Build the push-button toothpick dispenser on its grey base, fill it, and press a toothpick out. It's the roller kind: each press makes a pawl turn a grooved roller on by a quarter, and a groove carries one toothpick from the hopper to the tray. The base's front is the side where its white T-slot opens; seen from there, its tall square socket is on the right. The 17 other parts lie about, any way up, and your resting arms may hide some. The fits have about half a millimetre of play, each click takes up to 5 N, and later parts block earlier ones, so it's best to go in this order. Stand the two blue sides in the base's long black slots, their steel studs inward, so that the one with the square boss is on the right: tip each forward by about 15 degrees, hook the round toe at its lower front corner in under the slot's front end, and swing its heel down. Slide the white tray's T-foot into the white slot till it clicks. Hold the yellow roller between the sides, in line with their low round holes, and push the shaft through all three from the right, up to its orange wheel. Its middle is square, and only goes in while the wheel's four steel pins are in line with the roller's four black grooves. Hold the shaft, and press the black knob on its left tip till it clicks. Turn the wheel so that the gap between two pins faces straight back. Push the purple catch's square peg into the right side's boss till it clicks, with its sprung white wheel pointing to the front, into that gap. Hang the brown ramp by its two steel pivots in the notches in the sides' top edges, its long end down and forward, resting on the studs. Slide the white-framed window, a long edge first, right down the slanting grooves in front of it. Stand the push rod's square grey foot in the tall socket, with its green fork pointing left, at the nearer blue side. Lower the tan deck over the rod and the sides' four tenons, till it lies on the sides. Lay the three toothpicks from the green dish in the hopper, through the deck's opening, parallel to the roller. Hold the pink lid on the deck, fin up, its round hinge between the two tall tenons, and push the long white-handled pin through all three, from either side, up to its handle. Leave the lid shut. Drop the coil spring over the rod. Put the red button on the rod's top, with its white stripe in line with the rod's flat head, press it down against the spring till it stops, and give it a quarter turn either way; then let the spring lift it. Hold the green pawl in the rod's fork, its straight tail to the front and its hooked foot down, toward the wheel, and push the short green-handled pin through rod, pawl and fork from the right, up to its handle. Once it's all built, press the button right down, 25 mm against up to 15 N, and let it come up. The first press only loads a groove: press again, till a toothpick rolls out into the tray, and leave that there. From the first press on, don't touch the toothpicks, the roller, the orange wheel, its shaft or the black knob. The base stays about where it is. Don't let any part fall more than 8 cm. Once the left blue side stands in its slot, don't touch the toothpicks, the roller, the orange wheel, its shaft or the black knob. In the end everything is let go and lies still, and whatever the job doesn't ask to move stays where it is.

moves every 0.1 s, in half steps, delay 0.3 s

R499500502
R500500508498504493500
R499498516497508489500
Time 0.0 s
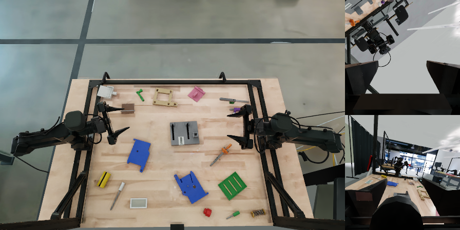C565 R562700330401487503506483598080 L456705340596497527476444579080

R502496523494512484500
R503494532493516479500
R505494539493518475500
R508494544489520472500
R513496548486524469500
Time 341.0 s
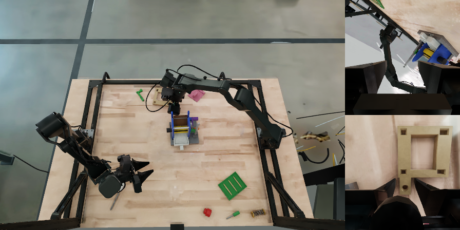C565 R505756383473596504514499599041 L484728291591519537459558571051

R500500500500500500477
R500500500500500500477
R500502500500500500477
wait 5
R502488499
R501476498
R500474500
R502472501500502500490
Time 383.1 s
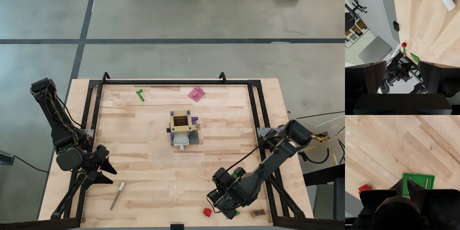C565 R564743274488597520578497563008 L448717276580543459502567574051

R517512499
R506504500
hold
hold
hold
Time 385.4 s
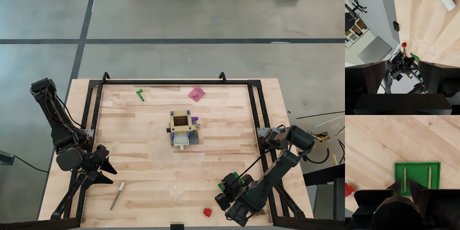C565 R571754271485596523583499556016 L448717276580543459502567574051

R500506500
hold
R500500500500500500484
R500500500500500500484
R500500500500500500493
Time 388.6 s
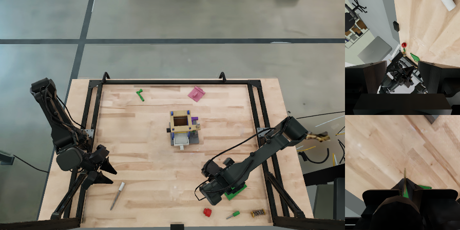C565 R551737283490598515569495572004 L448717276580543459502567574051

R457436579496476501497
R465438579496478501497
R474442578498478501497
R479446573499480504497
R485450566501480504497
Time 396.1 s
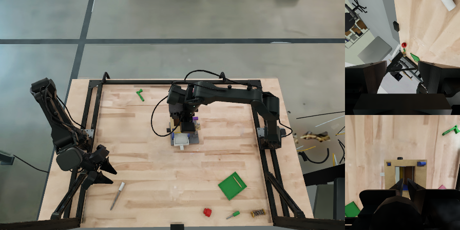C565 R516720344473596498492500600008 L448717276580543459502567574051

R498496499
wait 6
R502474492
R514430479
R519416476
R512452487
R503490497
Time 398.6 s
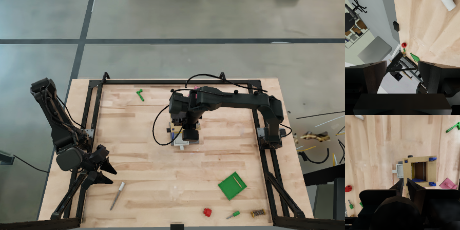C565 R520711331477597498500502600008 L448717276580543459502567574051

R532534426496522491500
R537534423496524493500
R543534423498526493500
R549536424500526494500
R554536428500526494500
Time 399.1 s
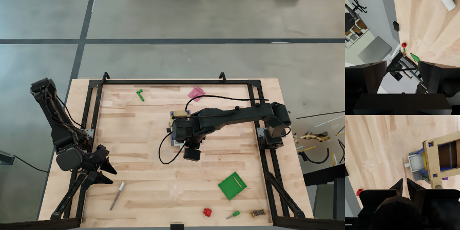C565 R526718313483599500518503598008 L448717276580543459502567574051

R559538432500526494500
R562538435501526496500
R567538440503528497500
R570538445503528497500
R571536454504526499500
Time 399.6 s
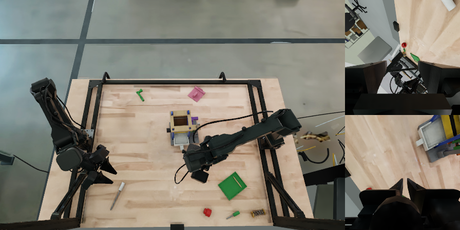C565 R539727295489599505539500592008 L448717276580543459502567574051

R572534460504526501500
R570534466503526503500
R570534472503524503500
R566530479505524504500
R565528483505522504500
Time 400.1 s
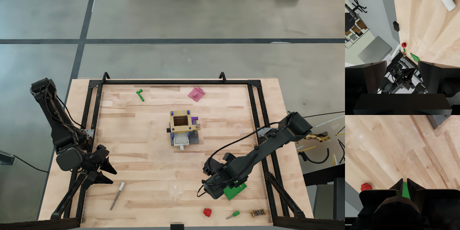C565 R557736283491599512559496580008 L448717276580543459502567574051

R562528488503520505500
R554524493502518507500
R549522497502518507500
R544518500503516505500
R537516500501512504500
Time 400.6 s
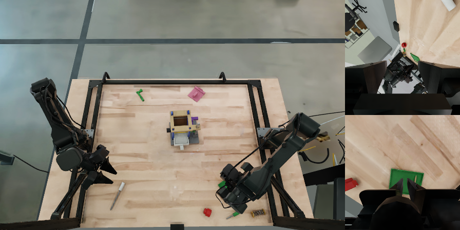C565 R573743279489598519574495568008 L448717276580543459502567574051

R530514502501510504500
R524512503501510504500
R516506501501506504500
R510504501
R504502501
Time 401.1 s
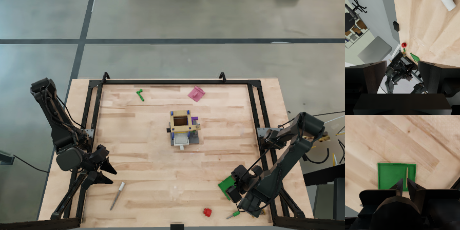C565 R582747279486597522581498559008 L448717276580543459502567574051

hold
hold
hold
hold
R500504500500502500509
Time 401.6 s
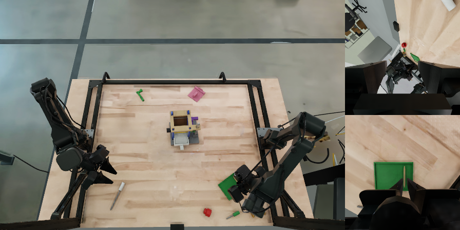C565 R584748279485596523582499557008 L448717276580543459502567574051

R500510500500502500509
R502510499501502498506
R502512501
R499510502
R498510501
R499510502
R501508504
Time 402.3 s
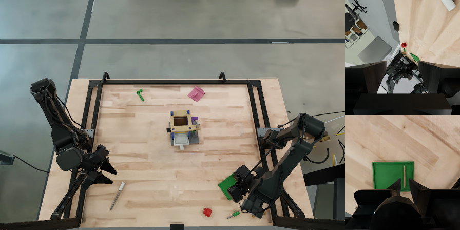C565 R584750279486596523583499556017 L448717276580543459502567574051

R499508502
R499510502
R499512502
R499510504
R499508502
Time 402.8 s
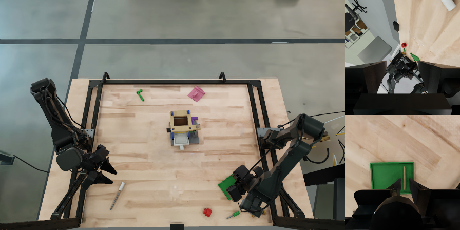C565 R584752280486596523583499556017 L448717276580543459502567574051

R499508502
R499510502
R499508502
R500504500
hold
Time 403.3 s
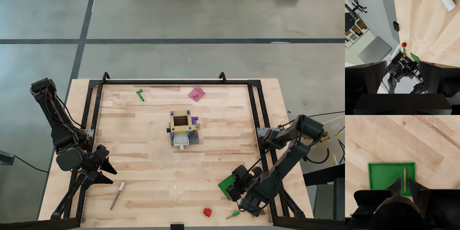C565 R583754280486596523583499556017 L448717276580543459502567574051

R499502502500498500483
R500502500500498500483
R500502500500500500493
hold
hold
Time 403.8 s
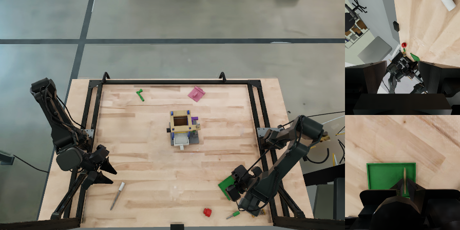C565 R583755280486596523583499556006 L448717276580543459502567574051

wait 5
R502488501
R501476502
R498476499
R499486498
R499496498
hold
hold
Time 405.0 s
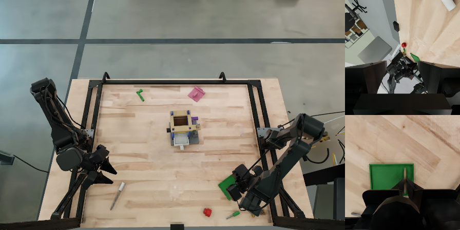C565 R583752280486596523583498556004 L448717276580543459502567574051

hold
R498496499
R490492497500496500497
R481486493498494499497
R471480492499490498497
R460474493499488498497
R452468493499484498497
R447462495499484498497
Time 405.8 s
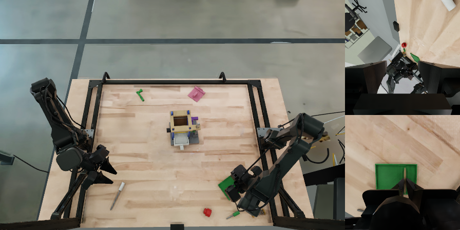C565 R581750279485597522581499558004 L448717276580543459502567574051

R440456498497480497497
R432450504497478497497
R428444511499476498497
R427442516498476499497
R424440524498476499497
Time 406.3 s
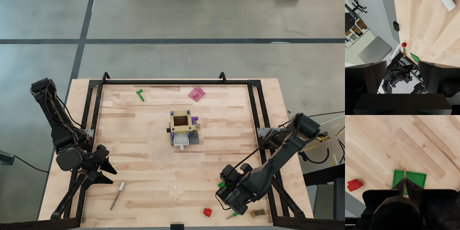C565 R568741278486597517572498570004 L448717276580543459502567574051

R425436530499474502497
R426434539501472502497
R430434547501472502497
R435434554501474504497
R440434558503474505497
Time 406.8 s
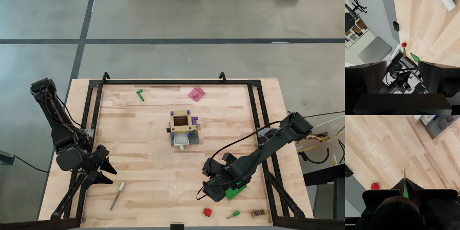C565 R549726283484598512555499584004 L448717276580543459502567574051

R448436560505474505497
R453440562505476505497
R462444562505478505497
R468448562505480505497
R473452557507480506497
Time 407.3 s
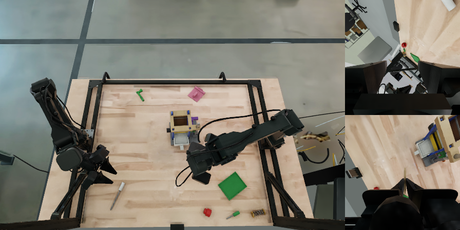C565 R534710296478597508534500594004 L448717276580543459502567574051

R479460552507484504497
R485466544505486504497
R490472537503488503497
R492480527503492503497
R496488515
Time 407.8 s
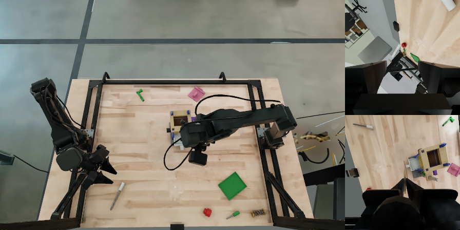C565 R527699310473596508518497598004 L448717276580543459502567574051

R498496506
hold
hold
hold
hold
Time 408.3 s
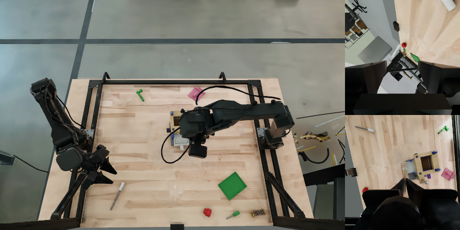C565 R525695315471595507513496599004 L448717276580543459502567574051

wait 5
R496508507500498500497
R484524527501494498497
R469546551501486496497
R460566574499482496497
R462578591499480496497
R468580597499480496497
R476574591501482498497
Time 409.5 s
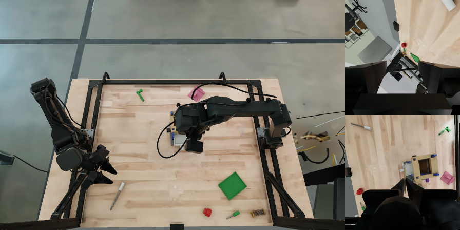C565 R522699320472596506509496599004 L448717276580543459502567574051

R487558575500486500497
R493538546500490500497
R498516520
hold
hold
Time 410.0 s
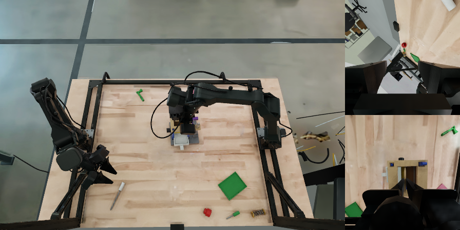C565 R516718342473596500494498600004 L448717276580543459502567574051

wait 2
R499510498
R500518500
R501520498
R500516500
R500514500
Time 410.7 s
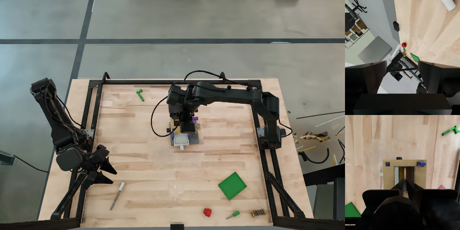C565 R516721345474596499492499600004 L448717276580543459502567574051

R500514500
R500516500
R498512499
R500512500
R500510500
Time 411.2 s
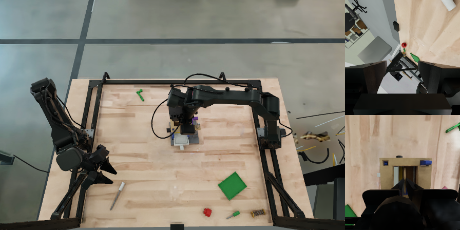C565 R516725344474596499492499600004 L448717276580543459502567574051

R500508500
R500508500
R500510500
R500512500
R500512500
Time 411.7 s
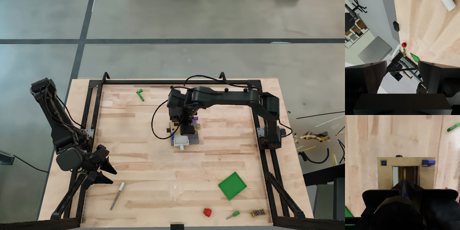C565 R516727344473596499492499600004 L448717276580543459502567574051

R500512500
R500510500
R500510500
R500510500
R500508500
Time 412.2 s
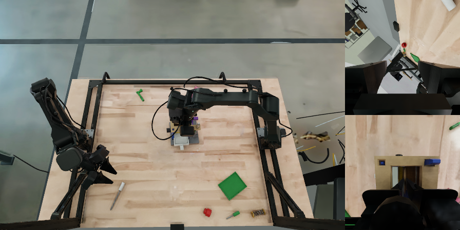C565 R516730344473596499492499600004 L448717276580543459502567574051

hold
hold
hold
hold
hold
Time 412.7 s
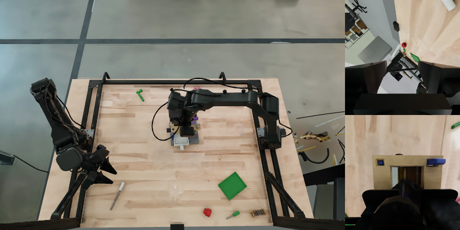C565 R516731344473596499491499600004 L448717276580543459502567574051

hold
R500500500500500500514
R500500500500500500506
hold
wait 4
R500490500
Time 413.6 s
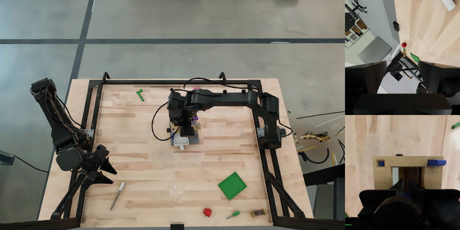C565 R516731344473596499491499600008 L448717276580543459502567574051

R502476501
R502468501
R500466500
R500476500
R499476498
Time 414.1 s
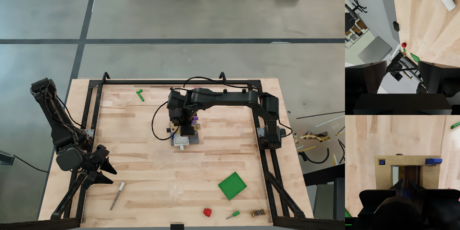C565 R516729344474597498492499600008 L448717276580543459502567574051

R499472498
R500468500
R501468498
R500478500
R498488499
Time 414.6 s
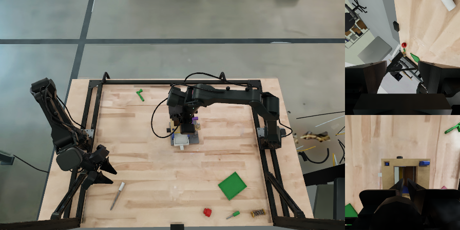C565 R516723344474596499492499600008 L448717276580543459502567574051

hold
hold
hold
hold
R520476533500514506500
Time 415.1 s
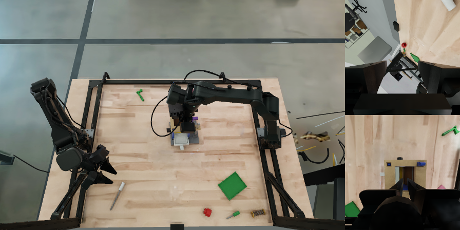C565 R516719344474596499492499600008 L448717276580543459502567574051

R561434592500540515500
R576422607501548517500
R545454561502528509500
R511490512499508502500
hold
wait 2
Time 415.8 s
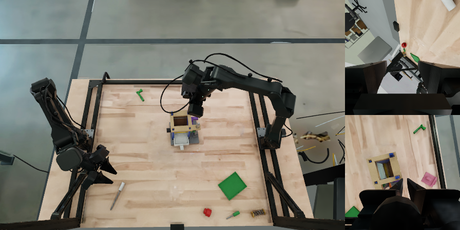C565 R526708360466594508516498599008 L448717276580543459502567574051

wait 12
R499504504
R500518521501506502500
R502536542501516504500
R505552562502524507500
R512562576502528509500
R520570583503530511500
R530576584503534511500
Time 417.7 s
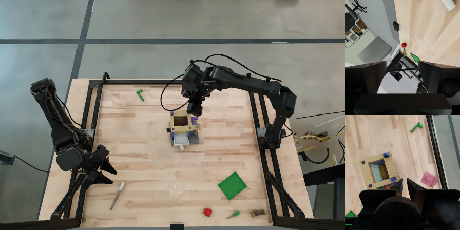C565 R526713365465593510523498597008 L448717276580543459502567574051

R541576581503536511500
R548572572503534511500
R551564562503530511500
R546552549504524509500
R540538536502518507500
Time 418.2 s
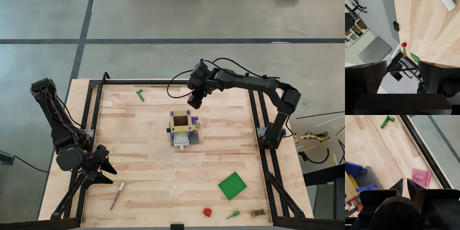C565 R533731384461589523549499587008 L448717276580543459502567574051

R525524522501512504500
R510510507
hold
hold
hold
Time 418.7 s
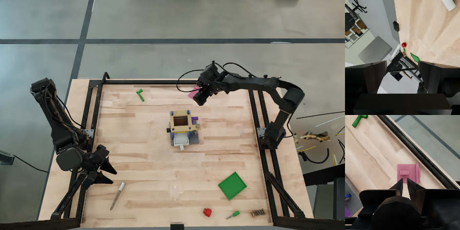C565 R542741393460586531563501578008 L448717276580543459502567574051

hold
R497508503500500500540
R491516508500500500540
R491522508501500498527
R490520507500500500508
R494512507
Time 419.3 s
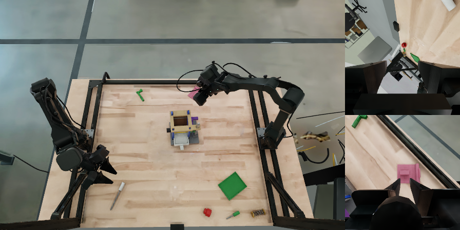C565 R542742394460586532563501577030 L448717276580543459502567574051

R495512505
R494514507
R492514506
R493512504
R495510505
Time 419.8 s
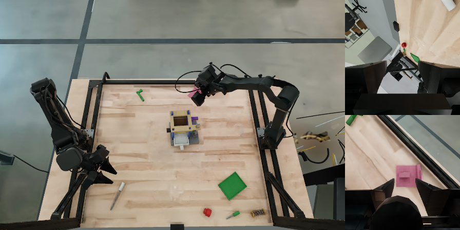C565 R540746395460586532564501577047 L448717276580543459502567574051

R495510505
R495508505
R495508503
R495508503
R495508503
